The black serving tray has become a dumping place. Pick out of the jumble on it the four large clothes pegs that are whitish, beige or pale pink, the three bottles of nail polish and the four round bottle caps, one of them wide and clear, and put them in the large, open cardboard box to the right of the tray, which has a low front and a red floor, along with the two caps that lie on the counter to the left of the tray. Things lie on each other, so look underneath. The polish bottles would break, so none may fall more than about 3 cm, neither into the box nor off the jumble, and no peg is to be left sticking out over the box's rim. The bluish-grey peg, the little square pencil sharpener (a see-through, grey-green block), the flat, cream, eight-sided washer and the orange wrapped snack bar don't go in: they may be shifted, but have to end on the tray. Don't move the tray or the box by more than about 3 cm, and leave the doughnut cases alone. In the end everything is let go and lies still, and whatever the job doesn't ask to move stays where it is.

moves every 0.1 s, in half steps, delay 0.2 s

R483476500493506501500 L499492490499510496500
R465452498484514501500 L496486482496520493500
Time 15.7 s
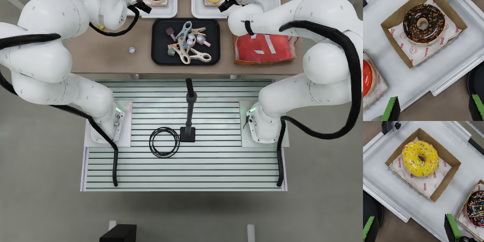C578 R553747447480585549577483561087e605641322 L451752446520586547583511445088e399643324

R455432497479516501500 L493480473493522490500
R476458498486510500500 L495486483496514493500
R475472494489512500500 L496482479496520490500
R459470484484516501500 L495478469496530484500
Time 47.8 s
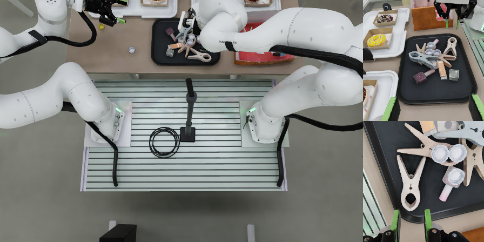C578 R525754391500600499526501597032e607642317 L443726414590544498498500400088e341673306

R487510498503502500500
R487512498
R492508497
R497504500
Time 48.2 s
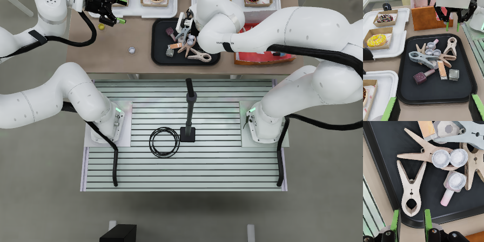C578 R523756391500600501527499596032e606641318 L443726414590544498498500400088e341673306

hold
hold
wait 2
R500532500499500499513
R499558499499500499513
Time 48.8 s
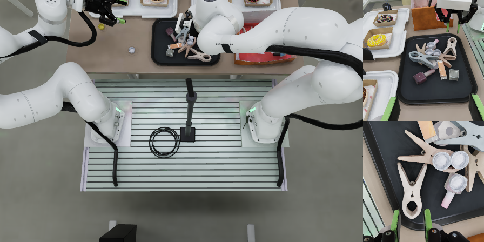C578 R523756391500600501527499596032e604641320 L443726414590544498498500400088e341673306

R499568501500500500511
R497544503
R500528500
R499528499
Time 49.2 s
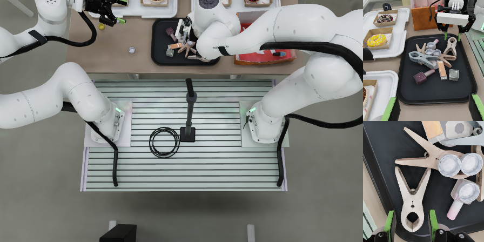C578 R523768391501600500527500596045e601641324 L443726414590544498498500400088e341673306

R500530500
R499522501
R499516501
R499514499
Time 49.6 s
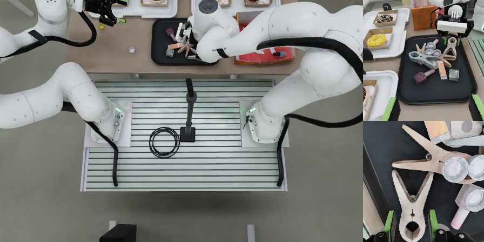C578 R523773391501600500527500596045e598641327 L443726414590544498498500400088e341673306

R500516500
R500516500
R499516501
R500510500
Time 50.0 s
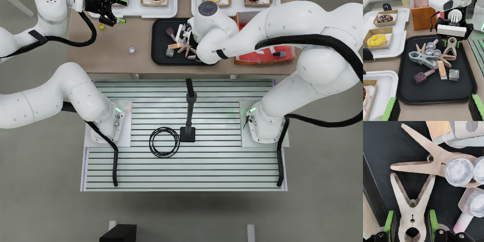C578 R523776391501600500527500596045e597642329 L443726414590544498498500400088e341673306

hold
hold
hold
hold
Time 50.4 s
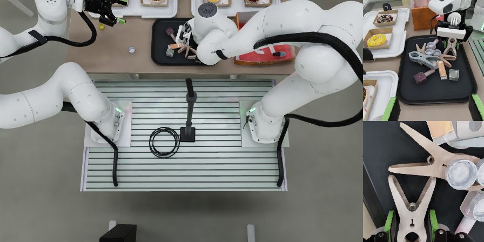C578 R523777391501600500527500596045e596642330 L443726414590544498498500400088e341673306

R500498500501500501460
R500498500500500500460
R500500500500500500460
R500500500500500500466
R499500501500500500468
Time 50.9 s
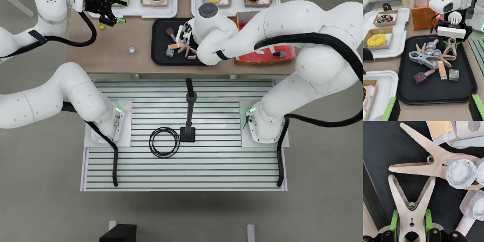C578 R523777391500600500527500596032e596642330 L443726414590544498498500400088e341673306

R499500499500500500468
R501482499500500500468
R504464499
R506428497
